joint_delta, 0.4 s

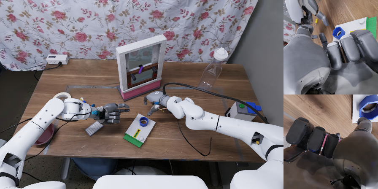R joints 4 -55 -87 -119 -16 -32 19, 529 -33 95, -6 17 -98, -98 -19 2, 58, tips -46 -134 235, -43 -204 237, -13 -144 135, 8 -147 132, 29 -154 129. L joints 35 58 28 -107 -114 57 26, 483 78 171, 3 -100 2, 2 -2 -100, 21, tips -58 150 223, -58 179 224, -25 147 126, -5 153 128, 13 161 121. Camera -9 17 968, 59 -1 -81, 1 -100 2

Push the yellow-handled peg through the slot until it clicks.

R438454565544598520391503t500500500i500500500m500500500 L500500500500500500500502i500500500
